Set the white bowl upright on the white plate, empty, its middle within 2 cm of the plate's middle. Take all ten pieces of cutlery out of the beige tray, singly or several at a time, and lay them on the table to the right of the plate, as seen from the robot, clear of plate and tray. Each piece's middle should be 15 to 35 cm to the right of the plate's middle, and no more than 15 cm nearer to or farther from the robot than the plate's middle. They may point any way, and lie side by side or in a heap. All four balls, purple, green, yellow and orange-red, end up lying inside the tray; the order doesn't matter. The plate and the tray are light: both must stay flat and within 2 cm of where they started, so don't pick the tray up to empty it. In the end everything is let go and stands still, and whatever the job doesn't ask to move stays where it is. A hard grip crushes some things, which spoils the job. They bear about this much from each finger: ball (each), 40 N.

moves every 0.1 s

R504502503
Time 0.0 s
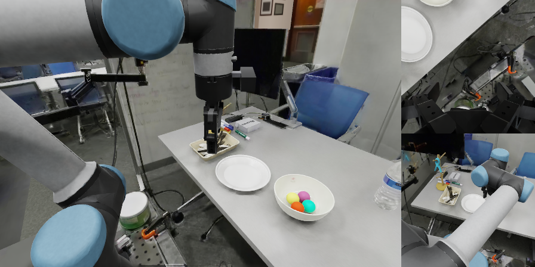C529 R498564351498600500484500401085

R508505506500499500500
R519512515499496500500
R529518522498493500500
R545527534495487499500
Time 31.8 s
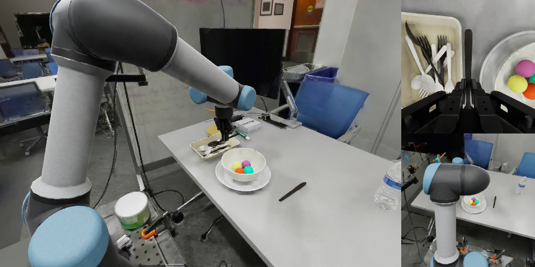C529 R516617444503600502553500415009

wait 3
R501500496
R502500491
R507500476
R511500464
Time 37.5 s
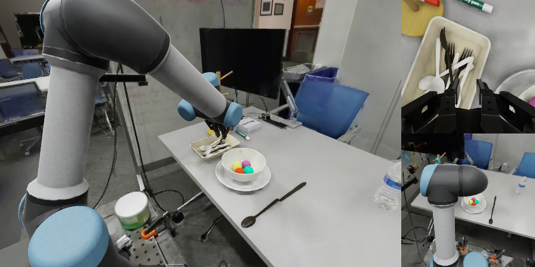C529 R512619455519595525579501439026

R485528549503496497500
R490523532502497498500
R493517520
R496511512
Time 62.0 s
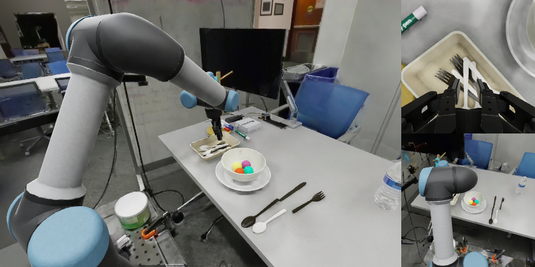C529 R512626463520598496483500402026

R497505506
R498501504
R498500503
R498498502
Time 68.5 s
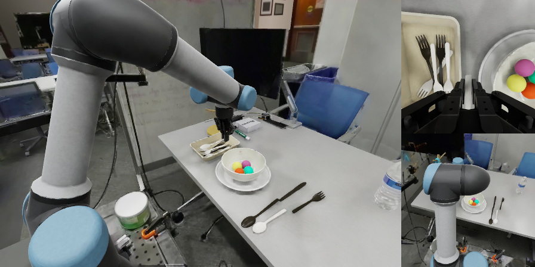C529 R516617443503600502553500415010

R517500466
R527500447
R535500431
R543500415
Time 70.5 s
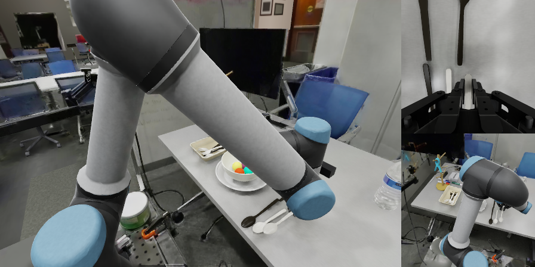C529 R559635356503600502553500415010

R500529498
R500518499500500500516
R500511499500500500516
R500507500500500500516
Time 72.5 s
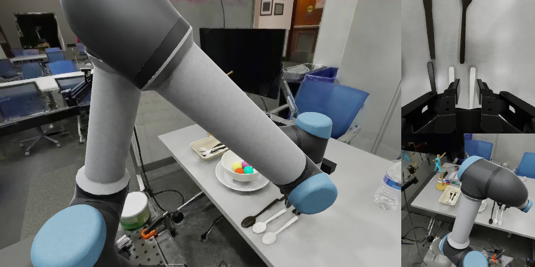C529 R558628357502600502552501415026

R468445553500499499500
R455462573
R445475588500498499500
R438486599500497498500
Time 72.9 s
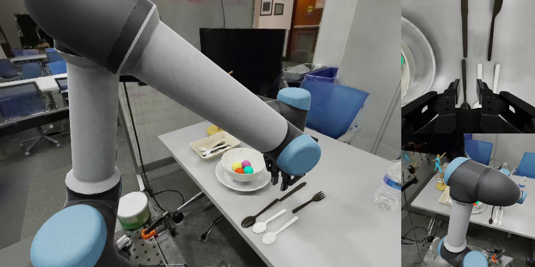C529 R549618373502600502553501415026

R434492606500497498500
R431495609501496498500
R430496611501496498500
R430498612501496498500
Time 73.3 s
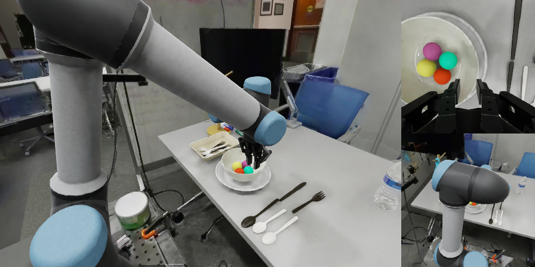C529 R533617399503600503556500417026

R429499612501496498500
R429500612501497498500
R429500612501497499500
R431501607
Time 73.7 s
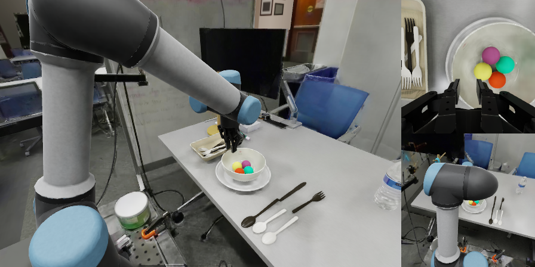C529 R517617426505600504558500418026

R434502602500497499500
R443512587
R452522574
R465528554
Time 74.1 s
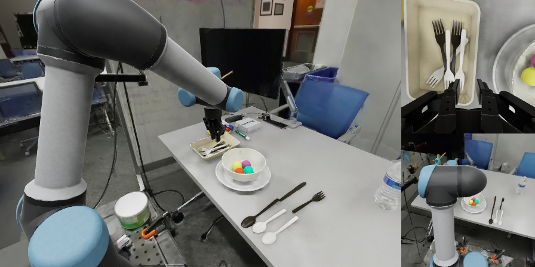C529 R504619448505600504559500419026

R475531538
R484526524
R490520515
R494513509
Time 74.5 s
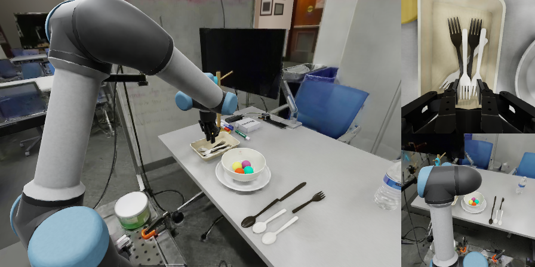C529 R500625455505600504560500420026

R496507505
R498504503
R498502502
R499501501
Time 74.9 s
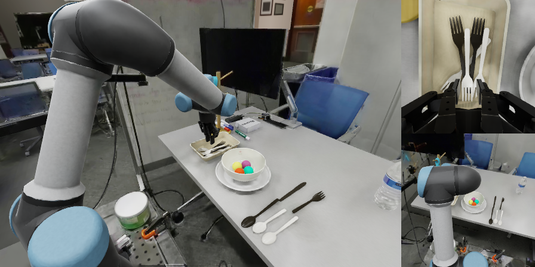C529 R499627456505600504560500420026

hold
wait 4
R502504501
R505508503
R509518505
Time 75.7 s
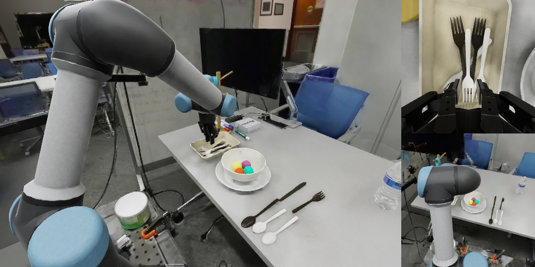C529 R499627456505600504560500420026

R512527506
R512532505
R510534504
R506528503
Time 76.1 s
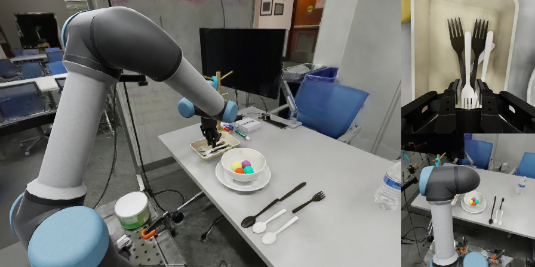C529 R501634458505600504560500420026

R503521503
R502513502
R501508501
R501504501
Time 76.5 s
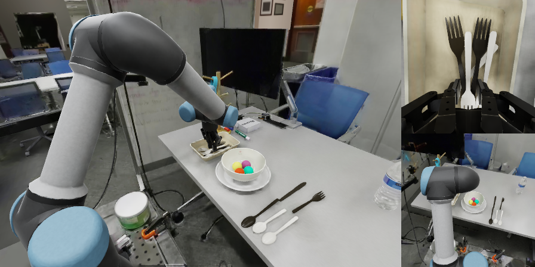C529 R502638458505600504560500420026

R501502500
hold
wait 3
R500501500
R500501500500500500474
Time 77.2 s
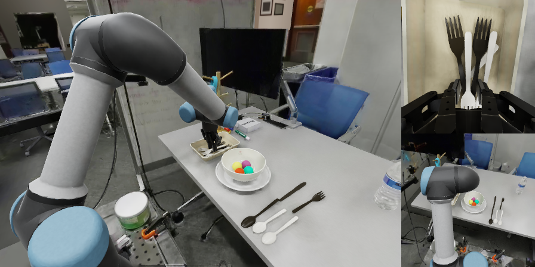C529 R502639458506600504560500420026

R500501500500500500474
R500500500500500500474
hold
R500500500500500500487
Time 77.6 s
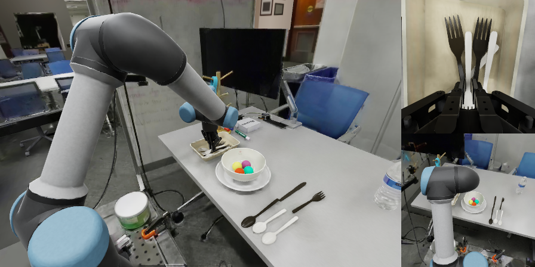C529 R502639458506600504560500420010

R500500500500500500490
R500495500500500500490
R500490500500500500490
R500477499
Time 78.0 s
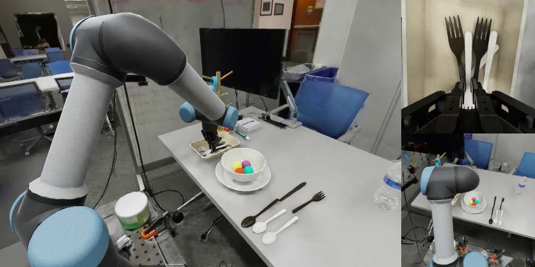C529 R502638458505600504560500420010

R500464499
R503448498502502498490
R507435497503503497490
R515435489504504495490
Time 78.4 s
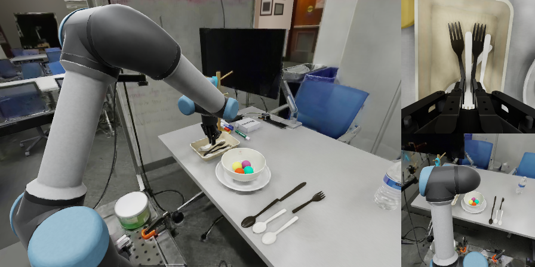C529 R502628458506600504559500419010

R523439482504505494490
R531454471504506494490
R537469462504506494490
R535481463503505495490
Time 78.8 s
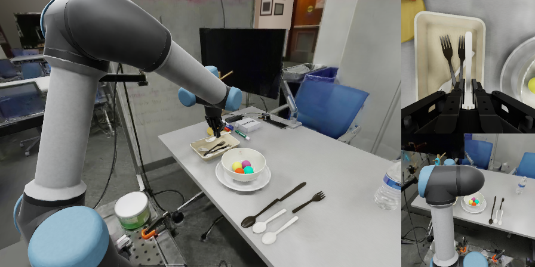C529 R509617452511599507555500417010

R531489466503504496490
R523494475502502497490
R516496482
R509497489
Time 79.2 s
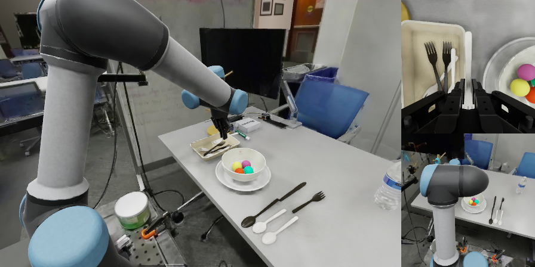C529 R515616445514599509553500415010

R505497493
R502497496
R501497498
R501498499
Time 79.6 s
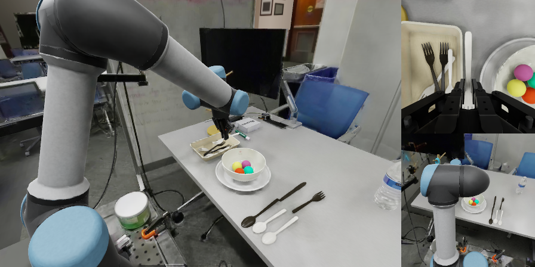C529 R516615444514599509553500415010

hold
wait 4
R501500496
R502500491
R507500477
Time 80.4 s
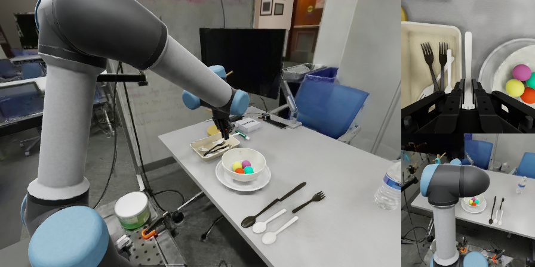C529 R516615443514599509553500415010

R511500465
R518500446
R523500430
R528500413
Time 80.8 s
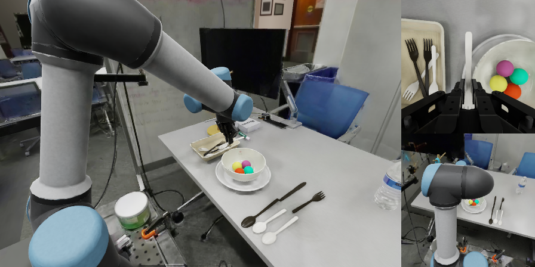C529 R520615432515599509553500415010

R532500400
R534500391500500501490
R536500386
R536500383
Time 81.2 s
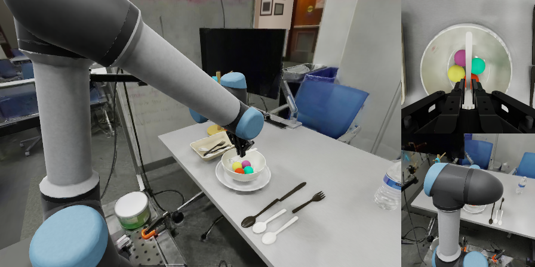C529 R528615406514599509553500415010

R536500382499500501490
R536500382
R536500382
R536500384
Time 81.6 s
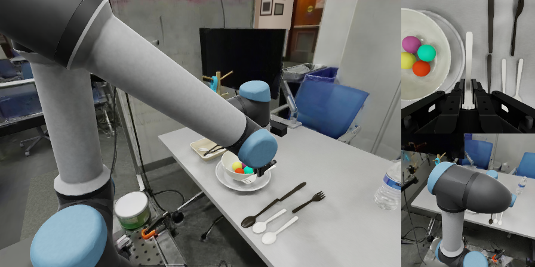C529 R538614378514599508553499415010

R535501386
R531506397500500501490
R528512408
R522529429
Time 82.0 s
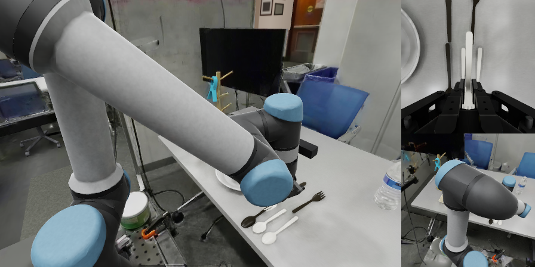C529 R546615352513599508553499415010

R517544446
R512557464
R507565477
R504559487
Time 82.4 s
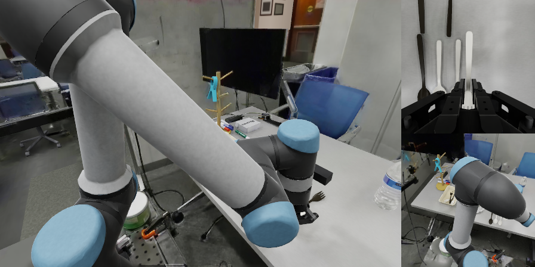C529 R549627342513599508553499415010

R502551493
R500538497
R499527499
R499517500500500501517
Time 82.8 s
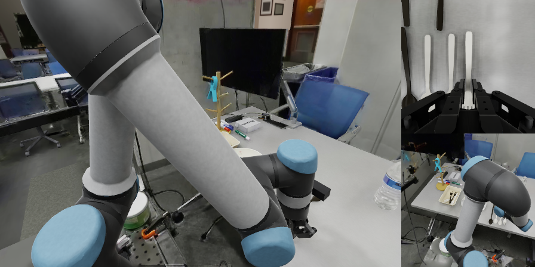C529 R550637340513599508553499415010

R499511500500500501517
R499506500500500501517
R499504501500500501518
R499503501500500501510
